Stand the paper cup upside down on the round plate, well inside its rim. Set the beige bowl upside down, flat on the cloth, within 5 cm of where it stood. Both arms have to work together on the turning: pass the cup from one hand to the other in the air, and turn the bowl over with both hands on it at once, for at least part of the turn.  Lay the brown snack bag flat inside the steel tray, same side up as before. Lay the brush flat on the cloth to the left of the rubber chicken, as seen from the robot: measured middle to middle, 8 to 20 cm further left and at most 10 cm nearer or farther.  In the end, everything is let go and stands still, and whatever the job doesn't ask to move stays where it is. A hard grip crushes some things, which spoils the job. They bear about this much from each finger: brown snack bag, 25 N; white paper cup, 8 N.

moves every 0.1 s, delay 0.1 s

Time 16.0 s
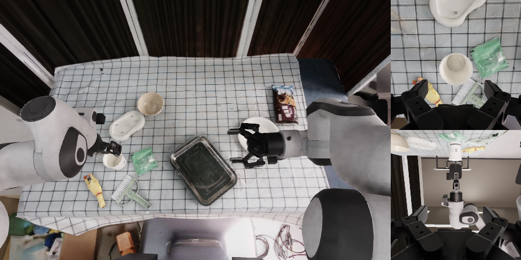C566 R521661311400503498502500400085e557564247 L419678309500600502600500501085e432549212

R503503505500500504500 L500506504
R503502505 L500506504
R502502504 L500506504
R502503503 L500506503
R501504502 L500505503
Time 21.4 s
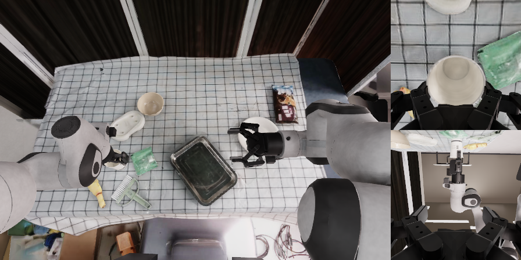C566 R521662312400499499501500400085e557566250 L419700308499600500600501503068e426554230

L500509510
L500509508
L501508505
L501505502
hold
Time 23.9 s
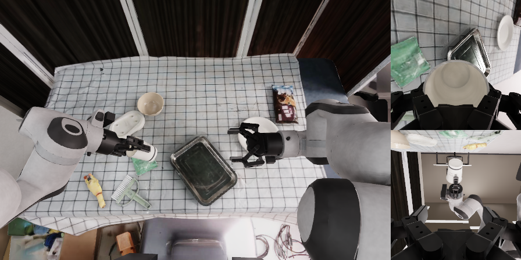C566 R521662312400499498502500400085e557566250 L453675311566575501575434505068e428551222

L539480501503500480500
L541482501502501479500
L544482501502500477500
L538483502502500479500
L541483503502500478500
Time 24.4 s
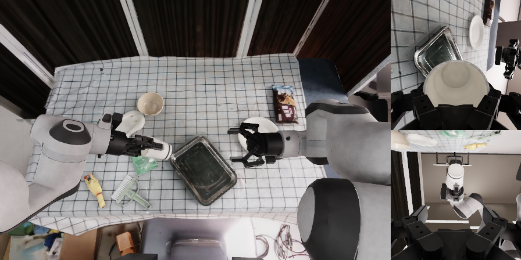C566 R521662312400499498502500400085e557566250 L467670311582558502558418504068e428552224

L545482504503500476500
L539483504503500479500
L542483503503500478500
L543482504503500477500
L539483504503500480500
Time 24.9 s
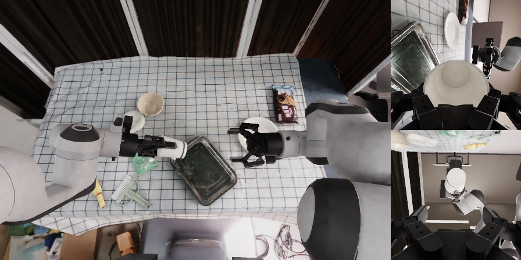C566 R521662312400499498502500400085e557566250 L480667310593537502537407505068e427554231

L536484504503500481500
L533485505503500482500
L530484505503499483500
L526485505503499484500
L522485505503499486500
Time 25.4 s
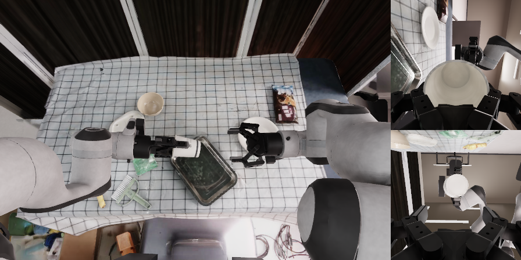C566 R521662312400499498502500400085e557566250 L491665310598518501518402504068e426557239

L519485505503499488500
L517485505503498489500
L516485505503498490500
L516485504504498490500
L516485504504499490500
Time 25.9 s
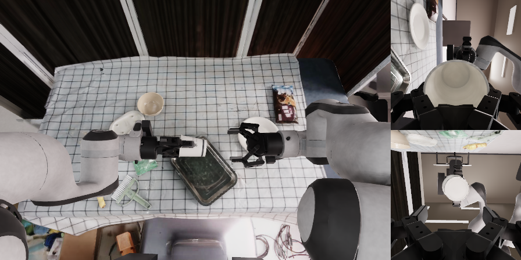C566 R521662312400499498502500400085e557566250 L496665311600509502509401505068e426560244

L514485504503499491500
L511486505503499492500
L508486505503498494500
L506486505503498494500
L506485504503498495500
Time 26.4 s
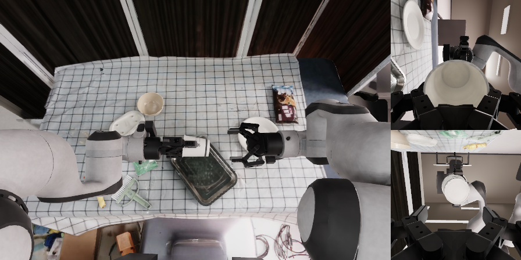C566 R521662312400499498502500400085e557566250 L498665311600505501505400505068e426561246

L506485504504498495500
L505488503503498496500
L502491501502499498500
L500495500
L498497500
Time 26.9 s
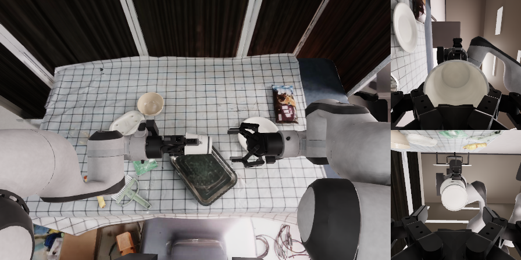C566 R521662312400499498502500400085e557566250 L500662312600500503500400502068e426562247

L498497500
L498498500
L499498499
L500498498
L500498498
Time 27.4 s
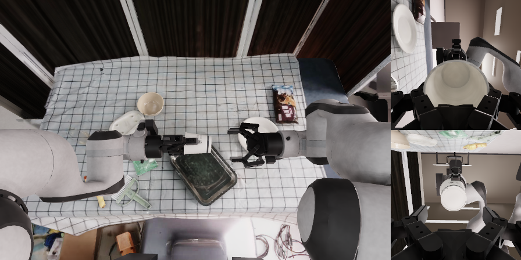C566 R521662312400499498502500400085e557566250 L500661312600500503500400502068e426561246

L500499498
L500499498
L499500498
L500501498
L500501498
L500501498
L500501498
L500501498
hold
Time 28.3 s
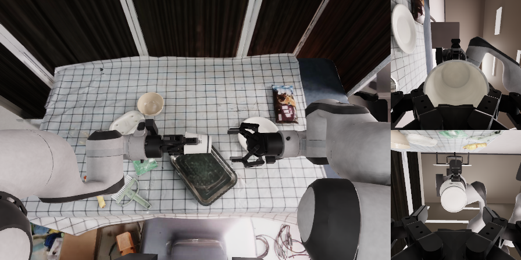C566 R521662312400499498502500400085e557566250 L500661312600500503500400501068e426561246

hold
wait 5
R492500500500502500500
R484500500500503500500
R471500500500506501500
R461500501500508501500
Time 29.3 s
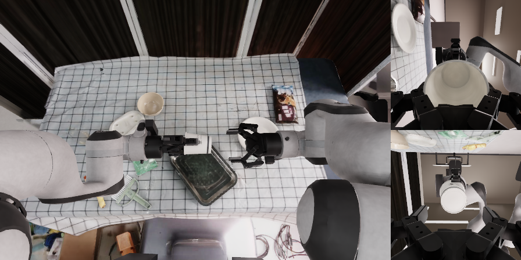C566 R520662312400500498502500400085e556566250 L500661312600500503500400502068e426561246

R467499501500508502500
R469499501501506502500
R474498503501505501500
R482498505501505501500
R484499506500504501500
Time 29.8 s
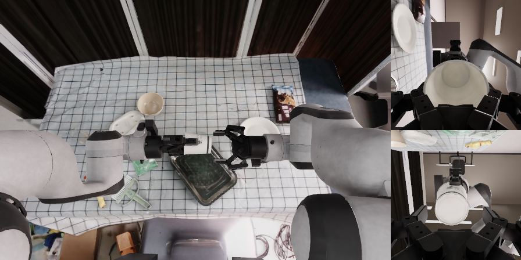C566 R508662311400499502498500400085e553564247 L500661312600500503500400502068e426561246

R484499506500504501500
R488499506500504501500
R491500505500504501500
R495499505500504501474
R497499505500504501474
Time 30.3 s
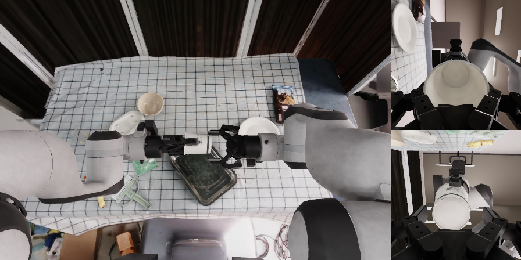C566 R505662311400499502498501400085e552563246 L500661312600500503500400502068e426561246

R497499506500504501474
R497499505500504501489
R497500503500503501500
R498500502
hold
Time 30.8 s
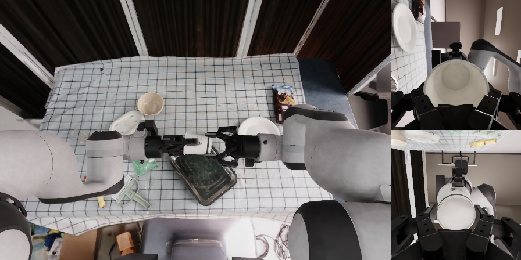C566 R504662312400499504496501400059e552563245 L500661312600500503500400502068e426561246

R502499501
R502499501
R502499501
hold
R499500500
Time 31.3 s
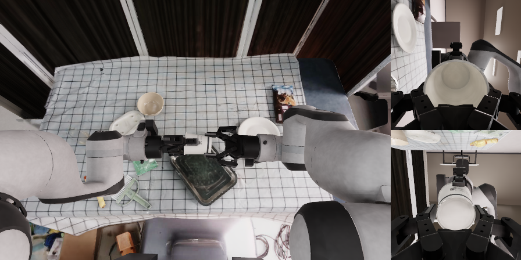C566 R504662312400499505495501400059e552563245 L500661312600500503500400502068e426561246

R497500500
R493500500
R491500501
R492501500
R491501500
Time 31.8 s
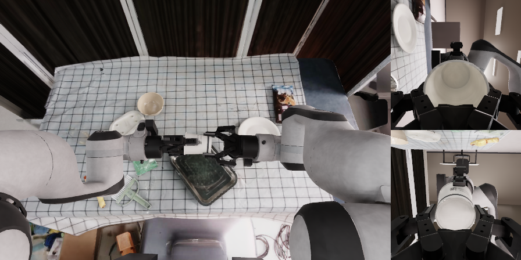C566 R502661312400498505495501400059e552563245 L500661312600500503500400502068e426561246

R491501500
R491500500
R490500499
R490500499
R491500499 L502499499
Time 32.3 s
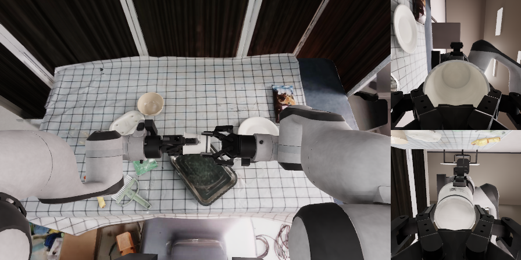C566 R501661313400498506494501400059e552563245 L499661312600501503501400502068e426561246

R491500499 L502499499
R492501499 L502499499
R492501498 L502500499
R492501498
R492501498
R493501498
R494500499
R496499499
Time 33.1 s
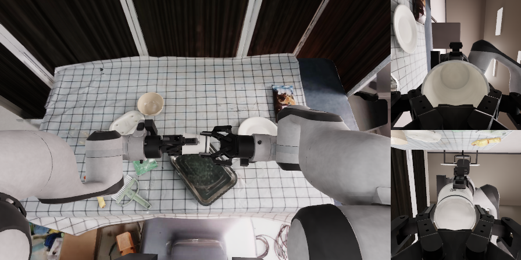C566 R499662313400499506494501400059e551563245 L499661312600501503501400502068e426561246

R498499499
hold
hold
L502500499500501499516
L502500499500501499516
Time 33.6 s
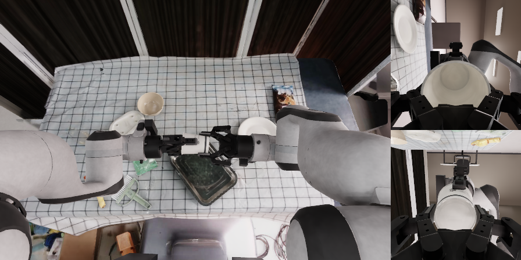C566 R499662313400499506494501400059e551563245 L499661312600501503501400502069e426561246

L501500499500501499515
hold
R503500501 L498500501
R504501501 L498500501
R504501501 L498500501
R504501501 L498500501
R504501501 L498500501
R504501501 L498500501
R503500501 L498500501
R505501500 L491500501
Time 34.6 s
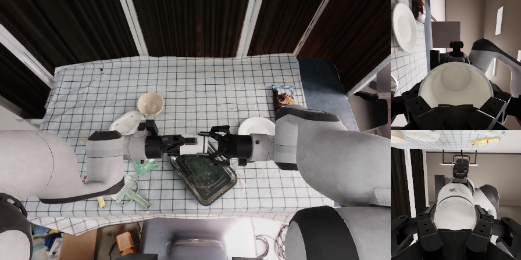C566 R498661312400499505495501400059e551562245 L500661312600500503500400502085e426561246

R507501500 L483501502
R512501499 L469502503
R516501499 L457503503
R521502499498501497500 L451505502497498505500
R525502499496501493500 L451506501495497508500
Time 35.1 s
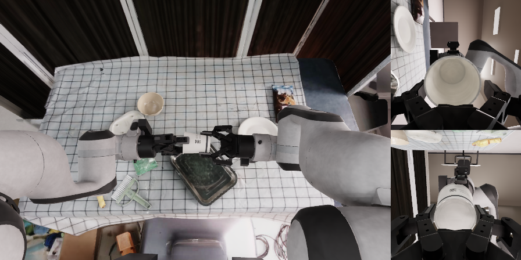C566 R501662313400499507493501400059e551562244 L492660312600499503499400501085e424561245

R530504503493503487500 L458508495491495513500
R533504506491505481500 L463507488488494517500
R534501509491506477500 L467508481486493522500
R534498510491507476500 L468508474485491524500
R534498510491507476500 L467509469485490525500
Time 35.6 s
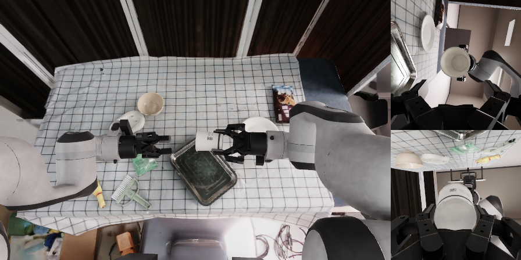C566 R512666317403519513485492401059e554559239 L478664313599513508511402516085e422558240

R533501510490507476500 L466510467485490526500
R532504510490507475500 L466512466485490525500
R532507511490507475500 L466513466485490525500
R532508512490506475500 L467514466485490524500
R533508514490506475500 L466515467485489524500
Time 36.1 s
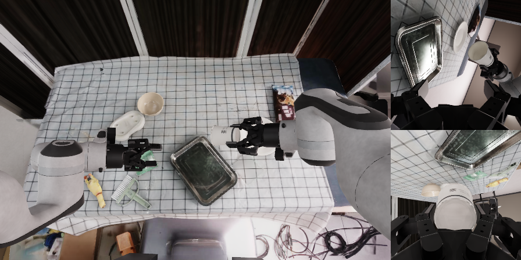C566 R526668323415549519471486405059e556554228 L467669305590541513534414538085e427551223

R534508517490506475500 L467515467485489524500
R534508520491507475500 L468516467486489525500
R534509521491507475500 L469516467486490525500
R534509522491507475500 L469517468486490525500
R533510522491507475500 L469517468486490524500
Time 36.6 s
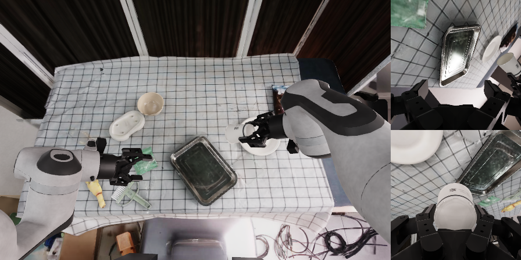C566 R539672328437575518456484412059e556553226 L457675296575566510549436559085e432549210

R534512523491507475500 L468518469487490524500
R534516524490507475500 L467519470487490524500
R534520526490507475500 L467520470487489525500
R534524527490506474500 L468521472487489525500
R532525527490506475500 L471520474488490523500
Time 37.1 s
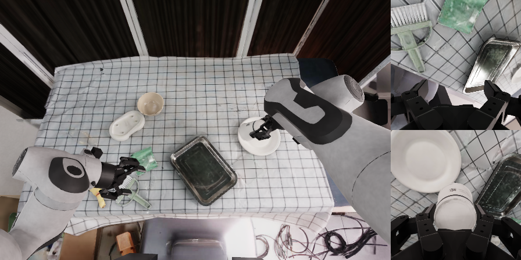C566 R551675332463592512442487419059e554554228 L448683287554584501555464576085e436549203

R524521524493504480500 L476515480492493518500
R520520522494503483500 L479513484494494516500
R518518519495503484500 L480513487495494515500
R517517517495502485500 L481513488495495514500
R514514516496502486500 L484512490496496513500
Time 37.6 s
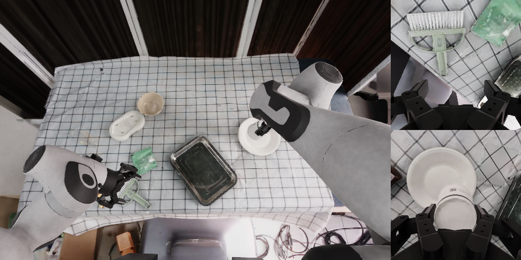C566 R559682337484599504434492425059e550558236 L443689281538592492553486584085e438549203

R511512515497501488500 L485511492497496511500
R509511514497501489500 L487511494498497510500
R508510513497500490500 L488512495498497509500
R508511512497500490500 L489514495497497509500
R508511511497500490500 L489515496497497509500
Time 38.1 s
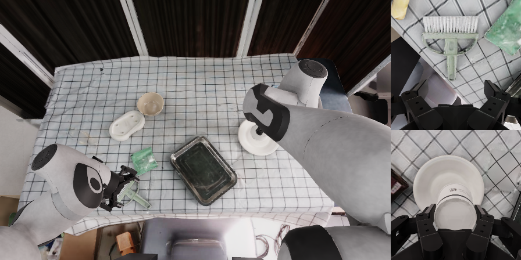C566 R561686338494600500431496428059e547560240 L440691279529595488551495586085e439549204

R507508510498500491500 L490513498498498507500
R506505510498499493500 L492510499500499505500
R505503509499498495500 L492507500501499504500
R505501509499498496500 L492505501501500503500
R505501508499498496500 L492505501501500503500
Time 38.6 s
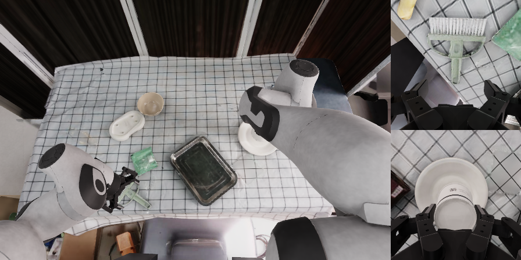C566 R562688339499600498430498429059e545562242 L440694278526596485549500587085e439549206

R504501508499498496500 L493505501501500503500
R503501507499499497500 L494504501
R501502505 L496504499
R500501502 L498502498
L499501498
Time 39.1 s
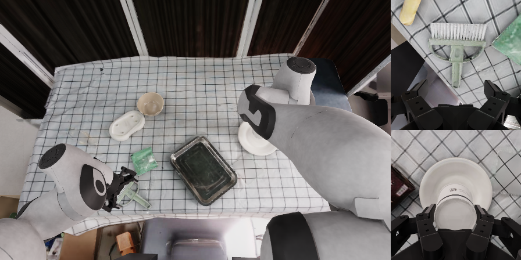C566 R563688341502600498431500428059e544563244 L438695278523596486549500587085e439549207

hold
R500499498
R500498499
R500498499
R499499499
